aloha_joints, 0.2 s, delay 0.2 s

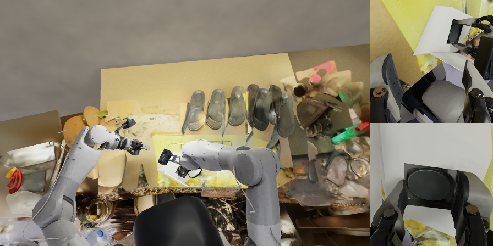R joints 30 -89 -62 -93 40 -5 28, 424 -28 30, 12 21 -97, 87 -50 0, 49. L joints 26 -52 -23 -65 -27 -2 -72, 508 137 122, 0 -72 -70, -22 -68 70, 69. Camera 22 -23 1226, 48 -3 -88, -10 -100 -2
[0.452, -0.905, -0.395, -1.132, -0.471, -0.029, -1.265, 0.55, 0.516, -1.559, -1.076, -1.625, 0.702, -0.083, 0.490, 0.39]

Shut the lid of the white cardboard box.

[0.452, -0.905, -0.395, -1.132, -0.471, -0.029, -1.265, 0.55, 0.658, -1.535, -1.017, -1.690, 0.797, -0.067, 0.588, 0.37]
